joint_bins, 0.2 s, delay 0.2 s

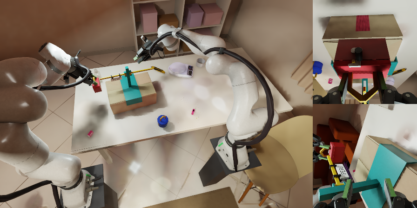R joints 4 53 30 -64 41 119 -22, 682 -2 271, -15 85 -50, 35 -43 -83, 50. L joints -20 1 11 -124 -37 125 -78, 545 302 272, 4 -50 -87, 100 8 0, 45. Camera -306 84 1084, 57 -13 -81, -23 -97 0

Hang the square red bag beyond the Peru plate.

128 128 128 128 128 128 128 150 128 128 128 128 129 128 127 15
